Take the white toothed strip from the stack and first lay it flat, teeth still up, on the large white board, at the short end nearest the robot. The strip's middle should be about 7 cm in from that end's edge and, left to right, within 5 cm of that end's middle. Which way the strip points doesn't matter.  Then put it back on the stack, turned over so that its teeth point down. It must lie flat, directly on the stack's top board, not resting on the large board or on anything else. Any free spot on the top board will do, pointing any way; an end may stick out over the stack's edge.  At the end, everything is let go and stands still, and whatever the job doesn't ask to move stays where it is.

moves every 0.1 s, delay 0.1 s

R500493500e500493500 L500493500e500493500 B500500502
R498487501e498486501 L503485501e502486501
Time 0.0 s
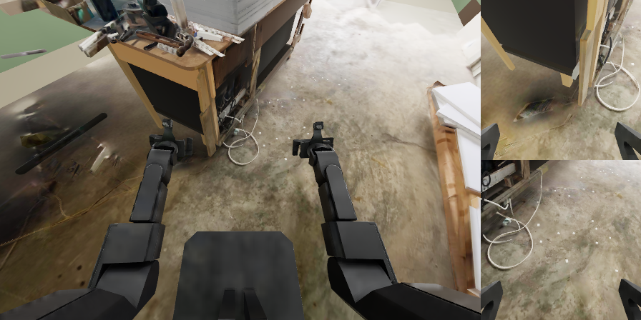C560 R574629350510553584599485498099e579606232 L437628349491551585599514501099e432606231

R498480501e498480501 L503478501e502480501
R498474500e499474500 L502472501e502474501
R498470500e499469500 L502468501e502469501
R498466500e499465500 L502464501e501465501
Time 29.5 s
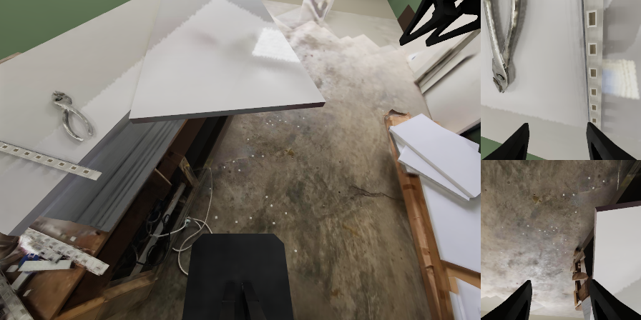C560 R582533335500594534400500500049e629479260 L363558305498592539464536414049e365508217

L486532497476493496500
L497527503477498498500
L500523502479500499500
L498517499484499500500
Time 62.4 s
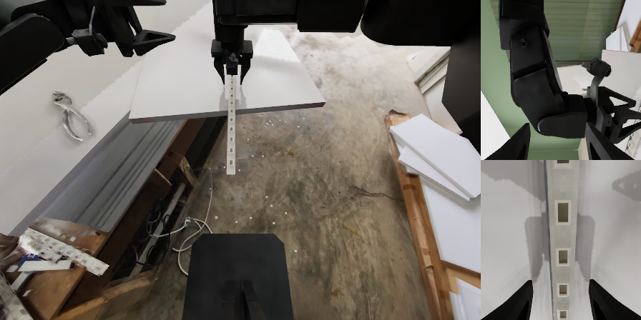C560 R495572359500600499400500498047e546498312 L468530341600501500499600500047e380531273

hold
hold
hold
R500499500500499500460
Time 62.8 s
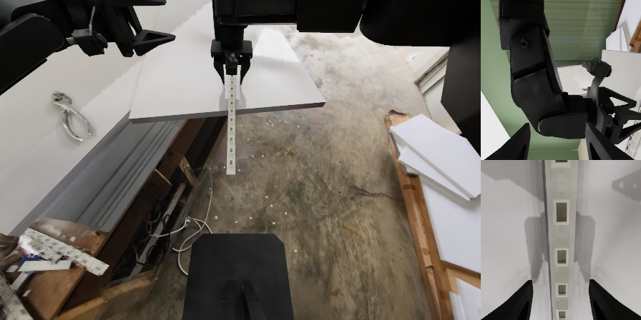C560 R495572359500600499400500498047e546498312 L468530341600501500499600500047e380531273

R500499500500499500460
R500499500500500500466
R500499500500500500483
R500499499500500500483
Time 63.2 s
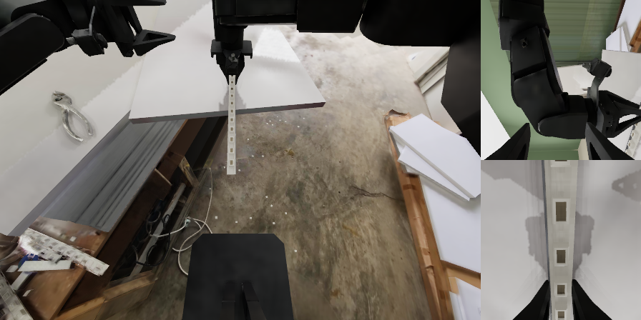C560 R495572360500600500400500498018e546498312 L468530341600501500499600500047e380531273

R500499499500500500483
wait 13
R500494500
R500489500
R499479501501500502490
R497470500501500505490
R492461500501499512490
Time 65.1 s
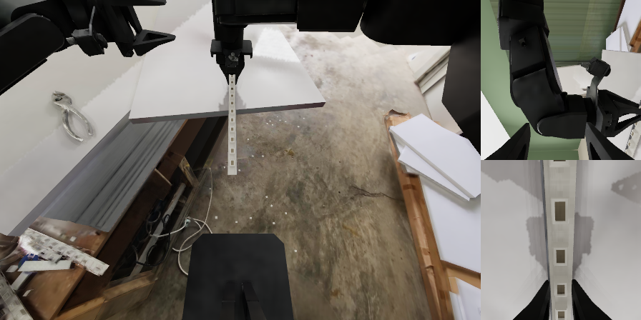C560 R494570358498600498400498497018e549497312 L468530341600501500499600500047e380531273

R493457502502500518490
R493462501501501523490
R490467497500500527490
R487472495500500529490
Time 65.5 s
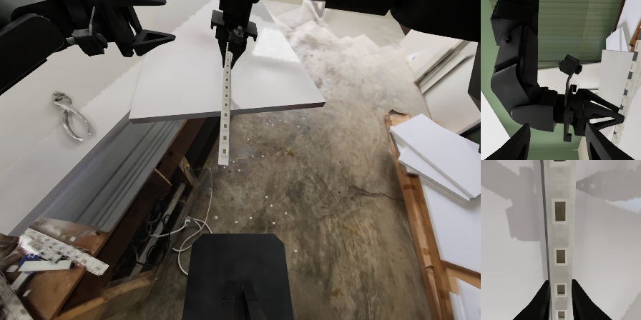C560 R490555359469595501405469498018e561497311 L468530341600501500499600500047e380531273

R487480491498499529490
R488483490497499529490
R488479492498499529490
R489476494499500529490
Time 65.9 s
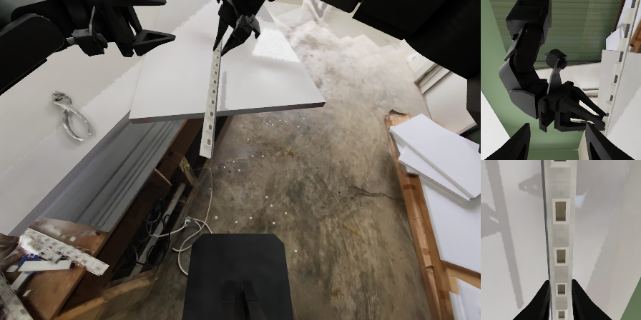C560 R484548357434575500425434498018e576508311 L468530341600501500499600500047e380531273

R490477494499500529490
R490478493499500529490
R491478494499500528490
R491477494499500528490
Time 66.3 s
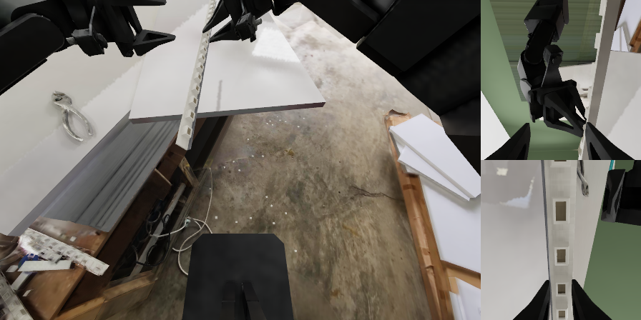C560 R479539355410544499457410498018e583524309 L468530341600501500499600500047e380531273

R491476495499500528490
R493480495499500525490 L502499500
R493483496498500522490 L505499500
R495486496499500516490 L512499499
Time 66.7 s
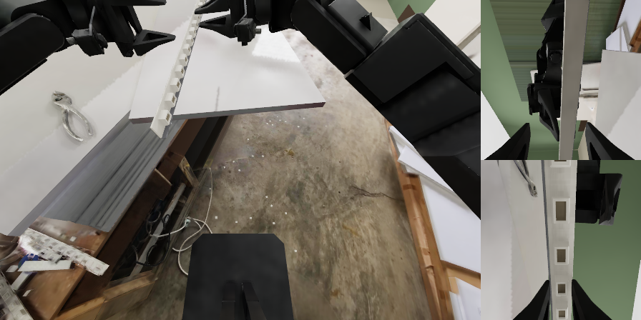C560 R477532354401510501490401499018e585537307 L468530341600501501499600500047e380531273

R494489496500500510490 L518499498
R495492495500499505490 L522498497
R496493496500499503490 L528496494501504500500
R497494497 L524495493501504500500
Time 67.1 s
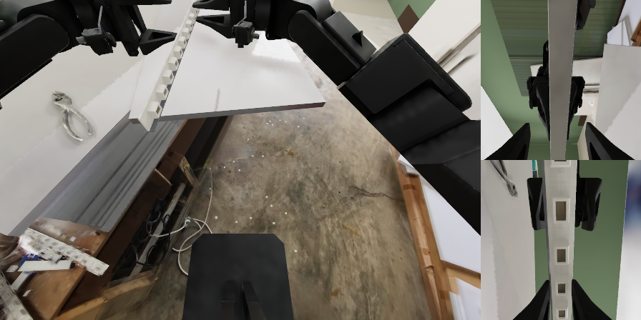C560 R476530354400503501497400499018e585542306 L472530342600501503499600499047e381532274

R497495497 L517496493501503500500
R497496496 L511496494
R497496496 L509496494
R498497497 L509497495
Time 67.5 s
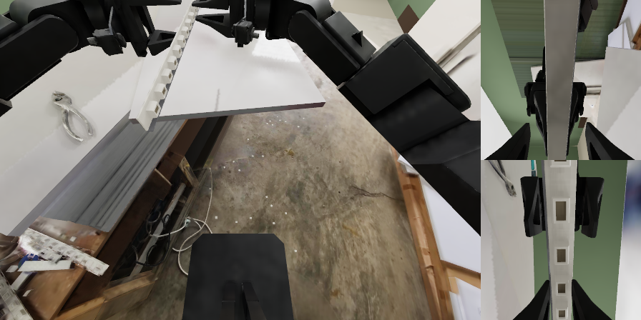C560 R476530354400502501498400499018e584542306 L474530342600501503499600499047e382532276

R499497499 L509496495
R500498500 L507496496
L503496498
L501498499
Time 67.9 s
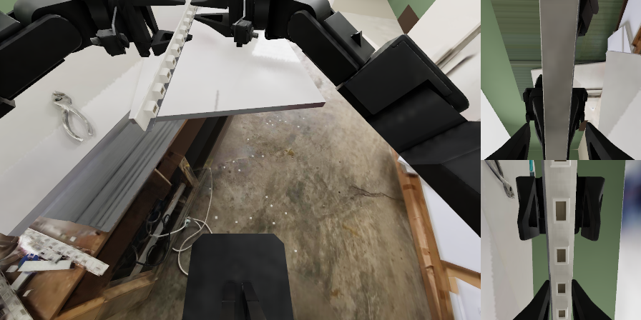C560 R476529353400501501499400499018e584542306 L476529341600500501500600500047e382532277

hold
hold
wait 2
L500499500500500500460
L500499500500500500460
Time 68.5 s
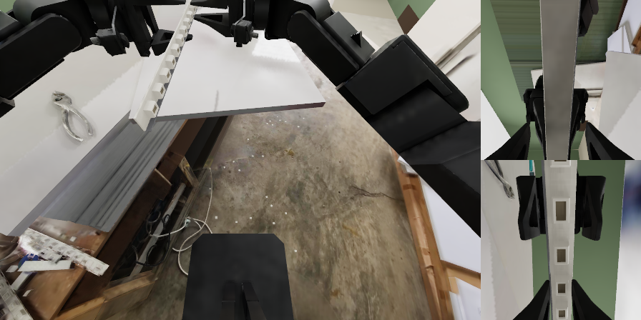C560 R476529353400501501499400499018e584542306 L476530341600501501499600500034e382532277

L500499500500500500467
L500499500500500500483
L500499500500500500483
L500499500500500500483
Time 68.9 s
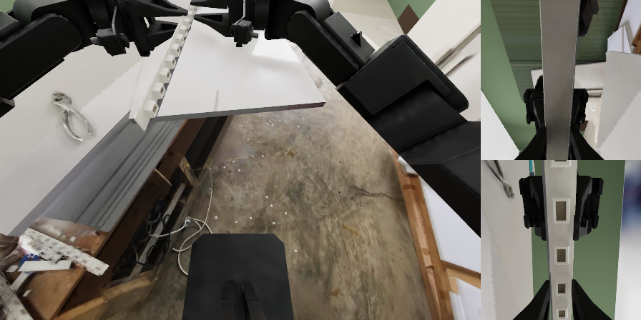C560 R476529353400501501499400499018e584542306 L476529341600501501499600500018e382532277

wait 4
R500499500500500500531
R500499500500500500531
R500499500500500500526
R500499500500500500507
hold
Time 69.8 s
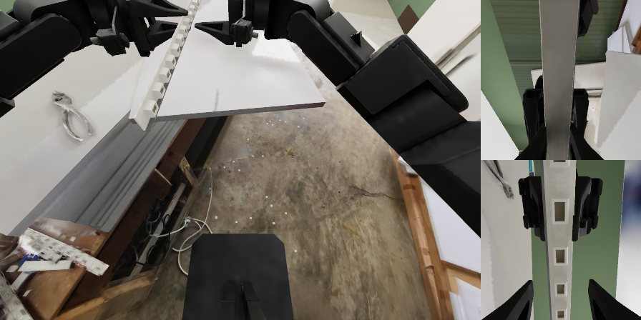C560 R476529353400501500499400499047e584542306 L476530341600501501499600500018e383532277

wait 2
R505500500 L493499500
R509499500 L486499500
R521500501 L467503502498497505490
R530501502 L451507504496495510490
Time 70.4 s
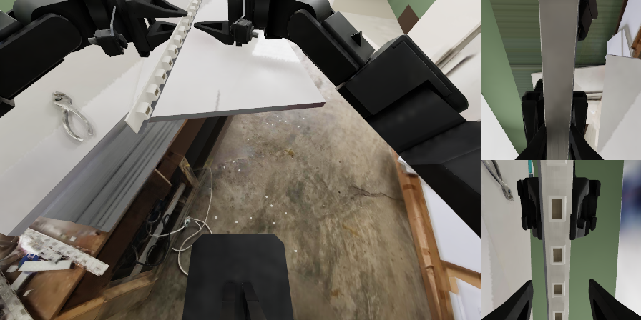C560 R476528351400500498500400499047e586543305 L475530339600502497498600499018e381530274

R545503506 L432511505495491516490
R549502506 L427513507494489520490
R544501504 L424516503493488522490
R539500503 L424515500493488522490
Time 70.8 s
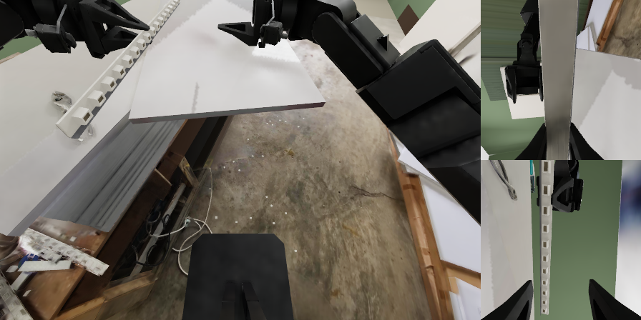C560 R492529353400501499499400499047e595542301 L450537338595530504471595490018e374522264

R527500501 L425516495493488523490
R520501502 L426516493492488523490
R511501501 L427515487492488523490
R507501501 L429515484493488523490
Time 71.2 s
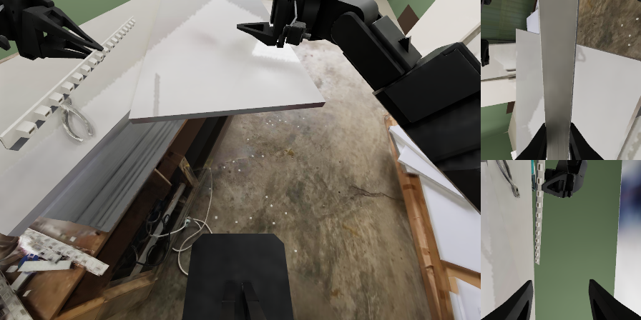C560 R498529353400501499499400499047e600542298 L424545334578562510441577476018e369514253

R506501502 L430515478492488522490
R506500502 L434515474492489522490
R506500502 L437516470492490523490
R505500502 L441516465492491522490
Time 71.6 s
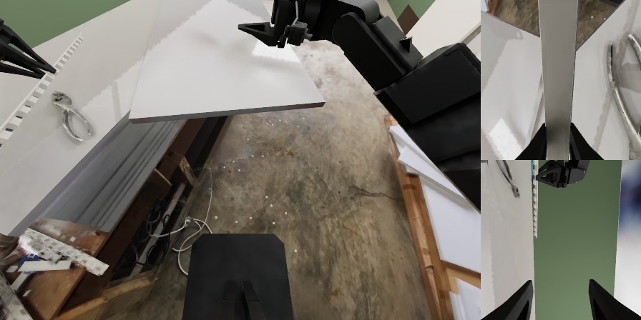C560 R499529353400501500499400499047e601542298 L397552326549586512424549458018e366510243

R502500501 L444516461492491521490
L445517458492491522490
L450517457492492521490
L455518457492492519490
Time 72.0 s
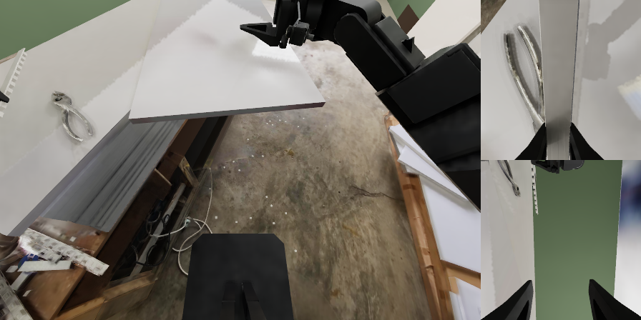C560 R500529353400501500499400499047e601542298 L375559311517598505418517445018e365508232

L464523465494494515490
L474530470495495509490
L485533481496497505490
L493536485496498502490
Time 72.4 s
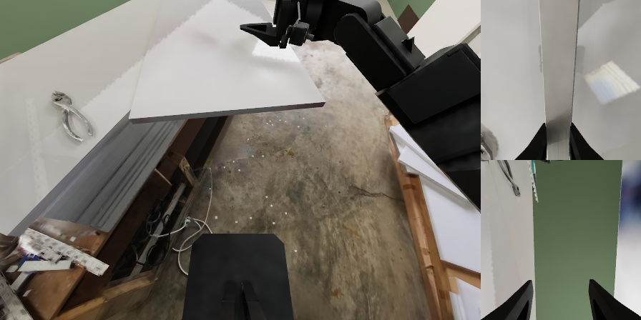C560 R500529353400501500499400499047e601542298 L363568302499600503420501440018e365507226

L498529490497498500490
L499522491497499499490
L499513494
L498509493497499499490
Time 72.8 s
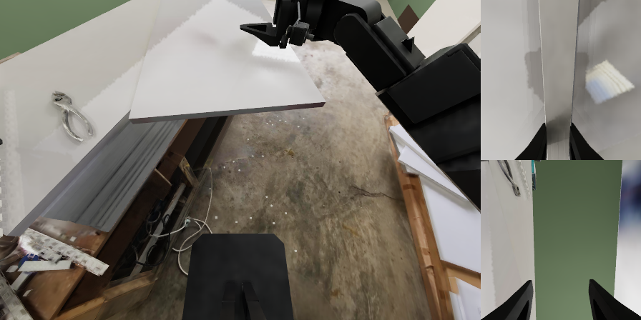C560 R500529353400501500499400499047e601542298 L363576301498600501420499440018e365508227

L498506494498498499490
L498505494
L498504494
L497504494
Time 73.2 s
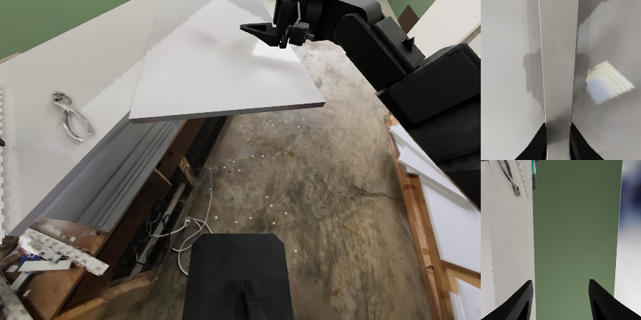C560 R500529353400501500499400499047e601542298 L363576301498600501420499440018e365508227

L497504494
L498503495
L498501497
L499501498
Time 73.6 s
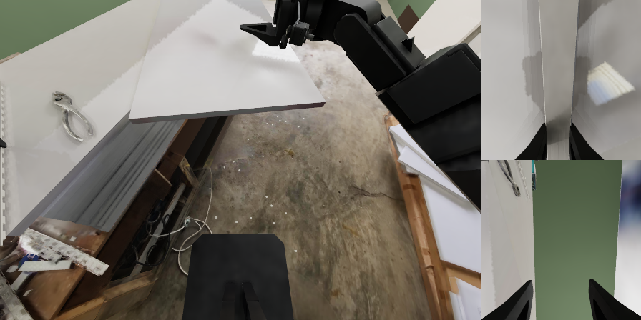C560 R500529353400501500499400499047e601542298 L363577301499600500420499440018e365508227

L499501498
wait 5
L499499500500500500531
L499499500500500500531
L499499500500500500527
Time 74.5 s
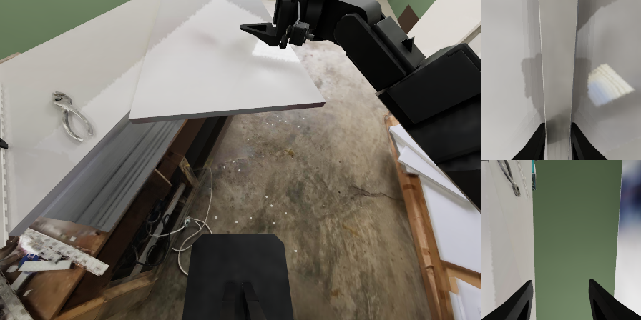C560 R500529353400501500499400499047e601542298 L363578300499600499421499439041e365508227

L500498501500500500507
L500497501
L500497501
L500498502
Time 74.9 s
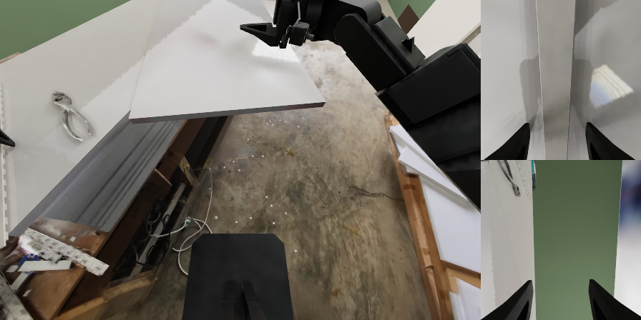C560 R500529353400501500499400499047e601542298 L363578300499600499421499439048e365508227

L500492502
L500487501
L500474503505500501500
L499462504509500501500
L501454505515501500500
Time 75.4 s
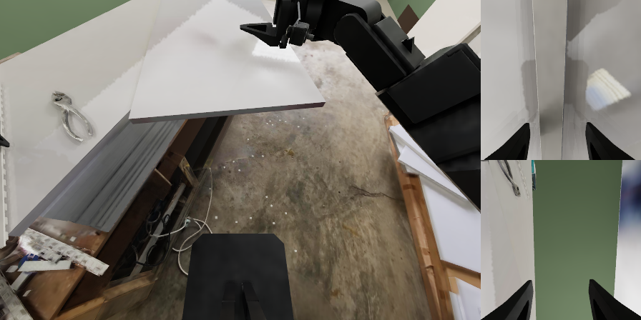C560 R500529353400501500499400499047e601542298 L362572298500600500422500438048e365508224

L503455506517502501500
L504465504513502501500
L505474504510502501500
L505484503506502501500
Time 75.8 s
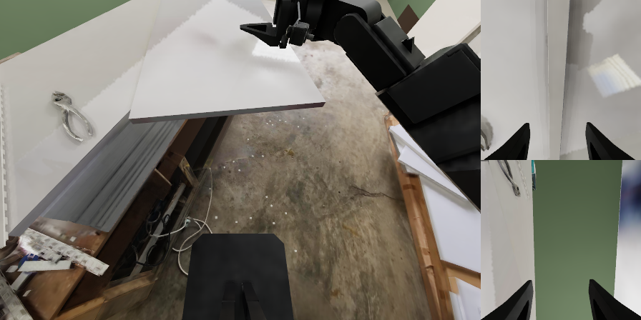C560 R500529353400501500499400499047e601542298 L362561299501599515422510438048e365509217

L504489502504502501500
L503492502503502501500
L503492502502502501500
L503492502
